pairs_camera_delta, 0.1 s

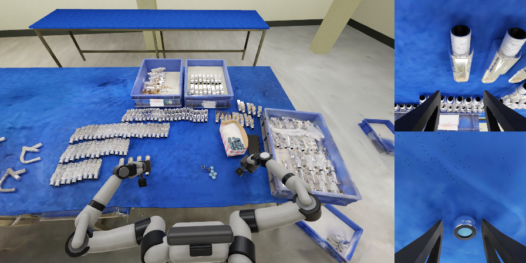R 325 248 1095, 4 61 80, -62 -61 49, 41. L -322 210 1028, -9 11 99, -99 11 -10, 45. Camera 1013, 2 -63 -77

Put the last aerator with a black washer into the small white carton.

R: position x=+1 y=-3 z=+2 rotation rx=+0.9 ry=+0.4 rz=+0.2 grip=+2 | L: position x=+0 y=+0 z=+0 grip=+1
